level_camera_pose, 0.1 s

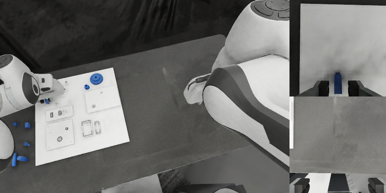R 198 474 228, 2 100 -3, 96 -1 29, 77. L -449 757 345, 1 100 -2, 96 0 28, 24. Camera 790, -1 90 43, 100 1 0
R550619307502600497596499529077 L388689336501600498596500528024

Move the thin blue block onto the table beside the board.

R550619307502600497596499529078 L387689337500600500596500528024
